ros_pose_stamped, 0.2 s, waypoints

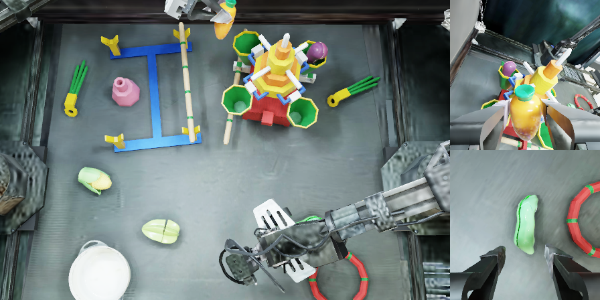R -99 -165 60, 15 -27 -95, -87 -49 0, 44. L 290 -25 245, -25 -88 -40, -89 5 44, 33. Camera -151 -21 908, 26 0 -97, 0 -100 0
right_pose: {position: {x: -0.0991, y: -0.1651, z: 0.0599}, orientation: {x: 0.852, y: -0.499, z: 0.137, w: 0.079}}
right_gripper: {position: 0.0440}
left_pose: {position: {x: 0.2905, y: -0.0249, z: 0.2446}, orientation: {x: 0.656, y: -0.518, z: 0.213, w: 0.506}}
left_gripper: {position: 0.0328}

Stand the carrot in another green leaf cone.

right_pose: {position: {x: -0.0990, y: -0.1649, z: 0.0595}, orientation: {x: 0.852, y: -0.499, z: 0.137, w: 0.079}}
right_gripper: {position: 0.0436}
left_pose: {position: {x: 0.3007, y: -0.0350, z: 0.2215}, orientation: {x: 0.594, y: -0.545, z: 0.253, w: 0.535}}
left_gripper: {position: 0.0000}
